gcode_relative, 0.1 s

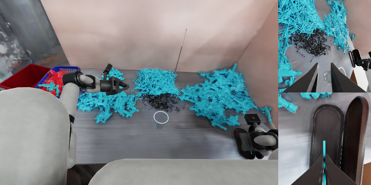R 327 -416 55, 37 -27 -89, -15 -96 23, 2. L 562 126 164, 34 -86 -39, -38 -50 78, 18. Base. Camera 64 59 642, 69 0 -72, 1 -100 0

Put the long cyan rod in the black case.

T1 G91 G1 X2.7 Y-5.8 Z-6.1 A-0.4 B-0.1 C-0.2 S0.0
T2 G91 G1 X0.0 Y0.0 Z0.0 A0.0 B0.0 C0.0 S19.9
